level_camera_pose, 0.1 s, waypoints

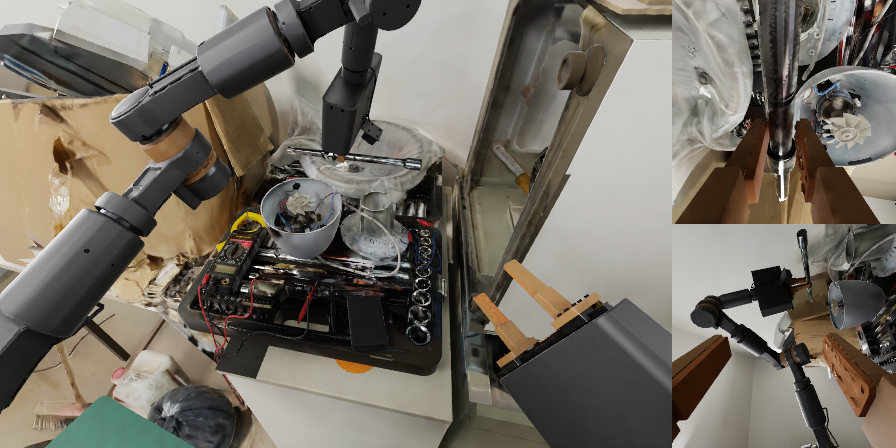R 146 273 191, -47 -18 87, -26 96 6, 49. L -7 288 510, -15 95 28, -35 21 -91, 14. Base. Head 24 44. Camera 506, -5 67 74, 100 7 0
R537568298453482587474596506049 L498572378485595528465521409014 B500500500 E500500

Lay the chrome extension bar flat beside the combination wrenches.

R537569298453482586475597506050 L488585393485597519469514406000 E499499
